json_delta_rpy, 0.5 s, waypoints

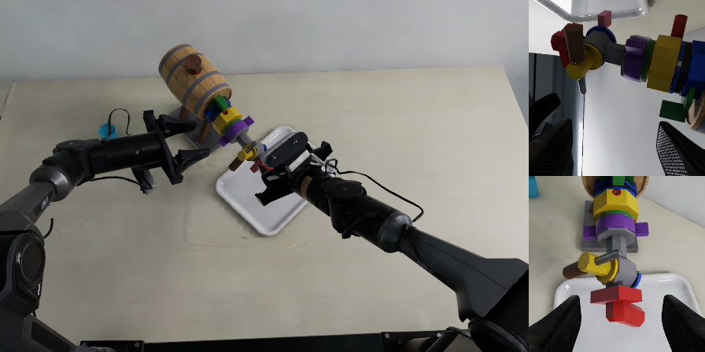R 362 -34 191, 68 45 -57, 60 -79 10, 61. L 404 123 205, 40 -84 -37, 91 42 0, 65. Camera 2 -4 857, 44 -1 -90, -3 -100 0

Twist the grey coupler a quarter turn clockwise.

{"right": {"position": {"x": -1.1, "y": 15.1, "z": -11.6}, "rotation": {"roll": -21.0, "pitch": -8.2, "yaw": -4.6}, "grip": 0.62}, "left": {"position": {"x": 0.0, "y": 0.0, "z": -0.1}}}
